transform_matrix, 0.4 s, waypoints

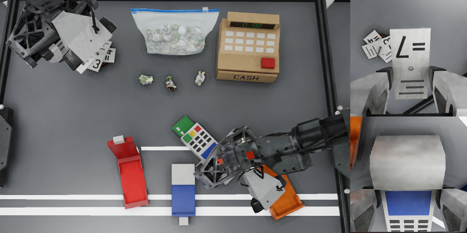R -23 -107 16, 13 15 -98, -70 72 2, 55. L 142 184 250, 0 1 -100, -76 65 0, 39. Camera -158 -16 826, 28 1 -96, 0 -100 -1
right matrix: -0.706 -0.697 0.128 -0.023 -0.681 0.717 0.149 -0.107 -0.196 0.018 -0.980 0.016; gripper: 0.055
left matrix: -0.651 -0.759 0.004 0.142 -0.759 0.651 0.006 0.184 -0.007 0.000 -1.000 0.250; gripper: 0.039

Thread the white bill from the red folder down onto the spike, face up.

right matrix: -0.708 -0.695 0.127 -0.024 -0.679 0.719 0.147 -0.108 -0.194 0.018 -0.981 0.015; gripper: 0.014
left matrix: -0.492 -0.871 -0.006 0.191 -0.871 0.491 0.006 0.204 -0.002 0.008 -1.000 0.226; gripper: 0.000
